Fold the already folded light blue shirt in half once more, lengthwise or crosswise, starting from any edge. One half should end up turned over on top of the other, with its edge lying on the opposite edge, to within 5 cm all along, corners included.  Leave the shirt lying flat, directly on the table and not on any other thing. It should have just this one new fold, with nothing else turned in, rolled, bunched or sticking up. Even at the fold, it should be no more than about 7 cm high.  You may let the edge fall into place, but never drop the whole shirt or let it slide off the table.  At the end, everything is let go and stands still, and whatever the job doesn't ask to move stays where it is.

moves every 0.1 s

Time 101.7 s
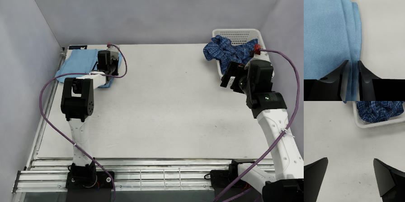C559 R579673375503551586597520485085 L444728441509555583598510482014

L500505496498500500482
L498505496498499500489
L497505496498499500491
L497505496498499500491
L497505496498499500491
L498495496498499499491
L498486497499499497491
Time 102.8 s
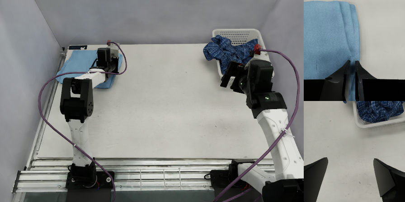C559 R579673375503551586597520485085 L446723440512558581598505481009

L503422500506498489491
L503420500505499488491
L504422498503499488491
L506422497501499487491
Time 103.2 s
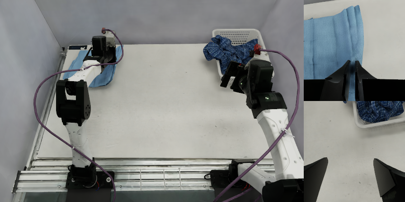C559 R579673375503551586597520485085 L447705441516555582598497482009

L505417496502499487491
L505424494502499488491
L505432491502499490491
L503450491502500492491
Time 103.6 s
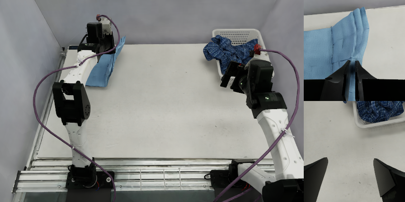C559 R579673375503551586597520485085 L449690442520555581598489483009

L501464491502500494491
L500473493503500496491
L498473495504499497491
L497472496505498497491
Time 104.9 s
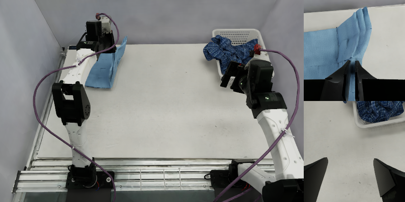C559 R579673375503551586597520485085 L450689441522556580598486483009

L497472497505498498492
L496473497505499498492
L497474498505499498492
L497477500505499499491
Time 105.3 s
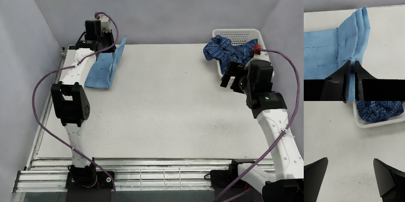C559 R579673375503551586597520485085 L450687440522556580598485483009

L497480501505499499491
L498480501505499499491
L498481502506499499492
L498481502506499499492
L498481502506499499491
L497481502506499499491
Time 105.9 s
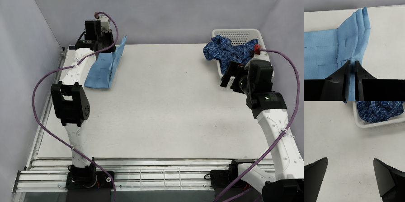C559 R579673375503551586597520485085 L450687440522556580598485484009

L498481501506499499492
L498482502505500499491
L498485502505500499491
L498489503504500499491
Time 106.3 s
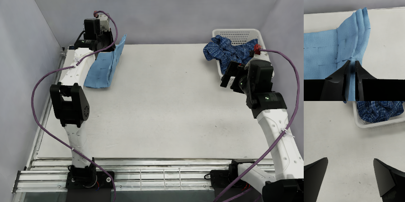C559 R579673375503551586597520485085 L450685440522555581597485484009

L498489503504500499491
L498490503504500499491
L498489503504500500491
L491489504504500499491
L483488506504500498491
L470489508503500497491
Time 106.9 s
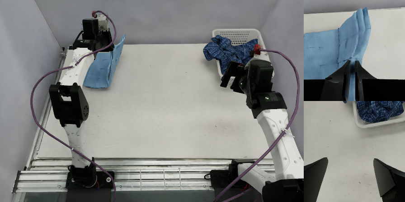C559 R579673375503551586597520485085 L447684440522555581597484484009

L460490510503500496491
L457499511503501494491
L459514512501502493491
L469526511499504493491
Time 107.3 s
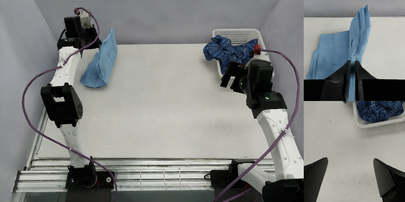C559 R579673375503551586597520485085 L432680441522551583597479488009

L475537513499504492491
L477546513498505491491
L480548513499504491491
L476552512498504490491
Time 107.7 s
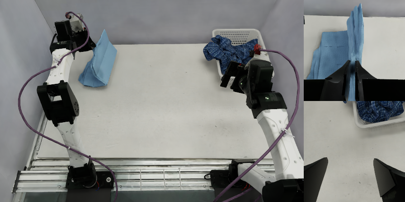C559 R579673375503551586597520485085 L424686443526550583595472487009

L473554511497503489491
L475551511498503489491
L474551510498503488491
L473550509498503487491
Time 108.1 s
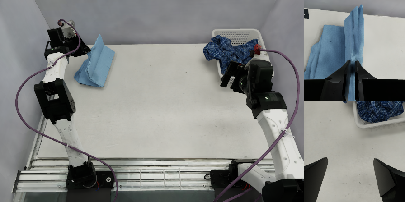C559 R579673375503551586597520485085 L414696445530548582592463488009

L477548508498503488491
L476549509497503487491
L474545509498503486491
L482533508499504489491
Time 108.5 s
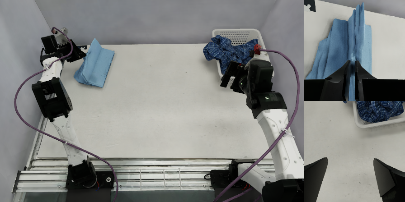C559 R579673375503551586597520485085 L404707447535547581588453489009

L482532506499504489491
L484532505498504489491
L487531505498504489491
L487533502496503489491
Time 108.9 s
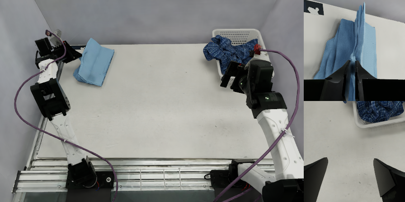C559 R579673375503551586597520485085 L398710450539542582584447488009

L491530499495503491515
L495525498496503493515
L499516496496503497519
L502510494496503500507
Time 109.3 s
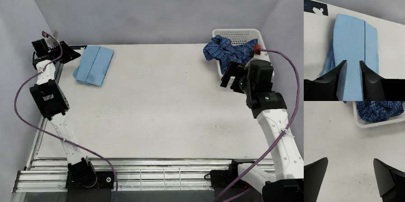C559 R579673375503551586597520485085 L395710451540541582582444488026

L503500491496503504515
L503490488498502508511
L506476482499502513522
L509459478501501517515
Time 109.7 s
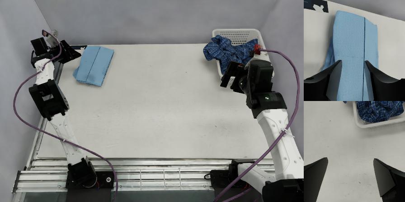C559 R579673375503551586597520485085 L395707448539545581585448488047

L516452472502502520525
L520455469503502522515
L525470468501502521522
L525486469499501519512
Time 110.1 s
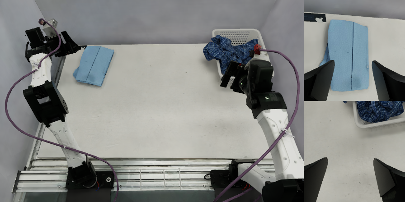C559 R579673375503551586597520485085 L401686439531545584593466484074

L518500475497500516514
L512508480496500513507
L504513489496499510505
L501518493495499506500
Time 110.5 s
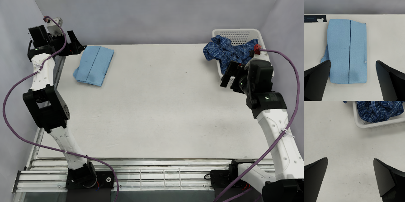C559 R579673375503551586597520485085 L405681434526547585596477484083

L500521495495500504500
L501521495495500502500
L502521495495501502500
L502519495495501502500
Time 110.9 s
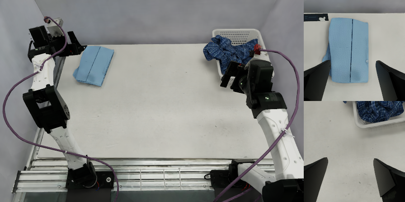C559 R579673375503551586597520485085 L404682434524547585596478484083

L502518496496501502500
L502517496496501502500
L503517496496501501500
L502517496496501501500
L502517496496501501500
L502517496496501501500
L503517496496501501500
L503517496496501501500
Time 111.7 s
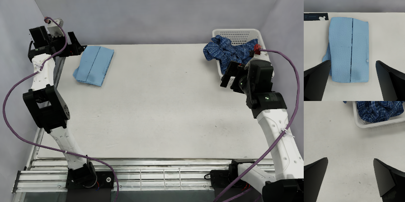C559 R579673375503551586597520485085 L404683434525548584596478484083

L502515497496501501500
L502512497497501502500
L502512498497501501500
L502511498497501501500
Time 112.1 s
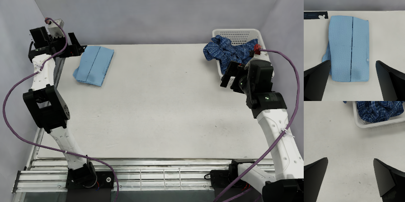C559 R579673375503551586597520485085 L404684434524549584596478484083

L502511498497500501500
L502511498497500501500
L502511498
L502511498
L503510498
L503511498
L503511498
L503511498
L503511498
L503511498
L503510498
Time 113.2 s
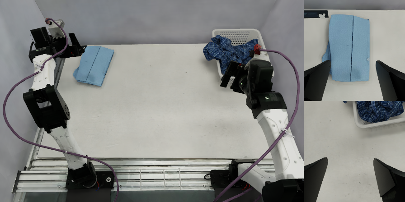C559 R579673375503551586597520485085 L405685433524550583597479485083

L502508498
L500505499
L499503499
hold
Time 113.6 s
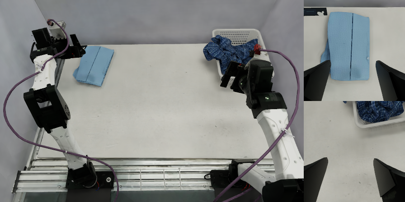C559 R579673375503551586597520485085 L405686433524551583597479485083

hold
hold
